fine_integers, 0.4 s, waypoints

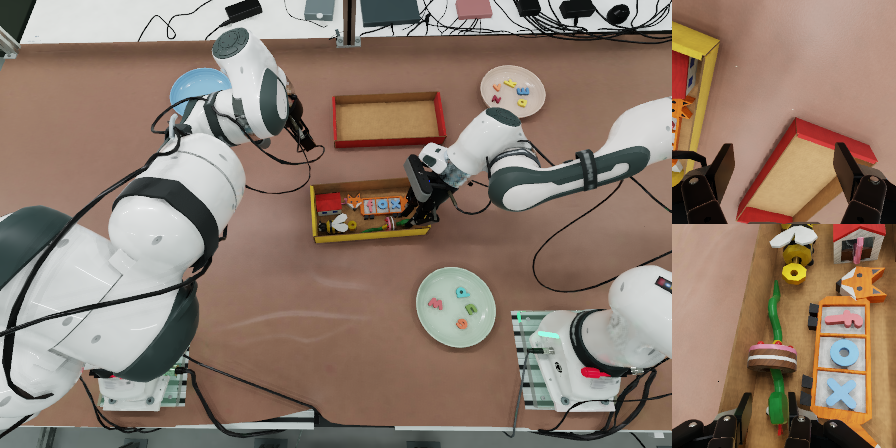R 310 -153 44, -31 44 -84, 95 18 -26, 34. L 502 118 163, 12 -24 -96, 89 45 0, 78. Camera -12 26 938, 33 2 -94, -1 -100 -2
31025,-15260,4386,-17166,-19338,-1666,3418,50179,11777,16261,15144,24706,-2115,7770

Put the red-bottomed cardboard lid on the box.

31012,-15414,5349,-17220,-19357,-1620,3368,50177,11776,16260,15144,24687,-2086,7808
